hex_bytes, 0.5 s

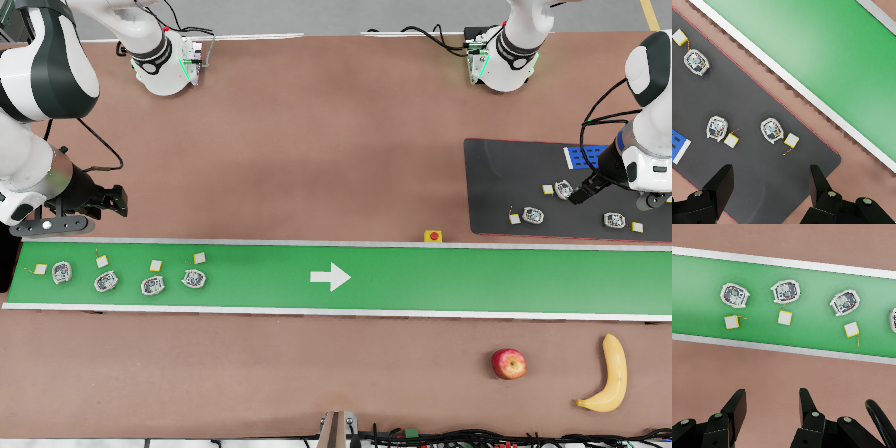R -464 741 291, 1 100 4, -99 1 -11, 49. L 518 791 354, 4 100 2, -78 4 -62, 67. Camera 1055, -1 94 33, 100 2 0

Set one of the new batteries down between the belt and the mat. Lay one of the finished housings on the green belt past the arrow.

901603AF27F481F74C72279B778B987E77F95CB42B
